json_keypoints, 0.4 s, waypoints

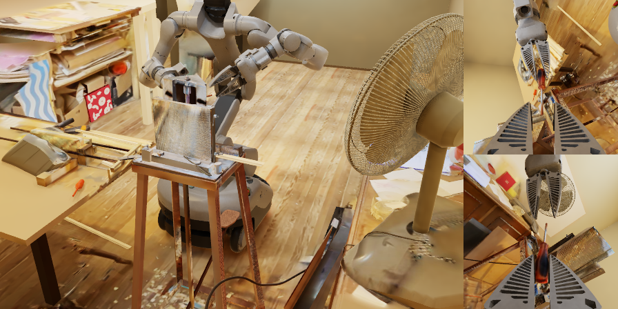R 496 133 222, 51 84 -15, 57 -21 79, 26. L 478 247 274, 53 -66 -52, -40 35 -85, 43. Base. Camera 1926 997 825, -81 -38 -46, -43 90 0
{"right": {"points": [434.5, 32.1, 240.0, 482.8, 138.2, 203.4, 509.4, 128.6, 240.2]}, "left": {"points": [413.8, 326.8, 337.1, 465.4, 258.2, 247.5, 490.3, 236.2, 300.7]}, "base": [0.0, 0.0, 0.000]}

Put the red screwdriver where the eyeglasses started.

{"right": {"points": [434.9, 31.7, 239.6, 486.2, 136.9, 207.7, 507.2, 129.1, 236.7]}, "left": {"points": [433.1, 299.4, 311.4, 484.8, 230.4, 222.0, 510.5, 208.8, 276.4]}, "base": [-0.4, 0.4, -0.001]}
